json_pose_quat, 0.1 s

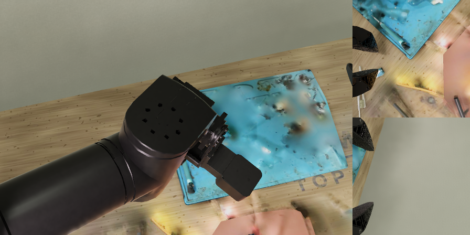R 483 -343 260, 94 24 -24, 25 -97 1, 92. L 494 -4 52, 16 12 -98, -54 84 2, 31. Camera 162 94 761, 52 -20 -83, -37 -93 0
{"right": {"position": [0.483, -0.343, 0.260], "rotation": [0.071, -0.782, -0.103, -0.611], "gripper": 0.092}, "left": {"position": [0.494, -0.004, 0.052], "rotation": [0.096, -0.278, 0.955, 0.037], "gripper": 0.031}}

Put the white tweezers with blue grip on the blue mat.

{"left": {"position": [0.492, 0.005, 0.049], "rotation": [0.099, -0.346, 0.931, 0.055], "gripper": 0.032}}
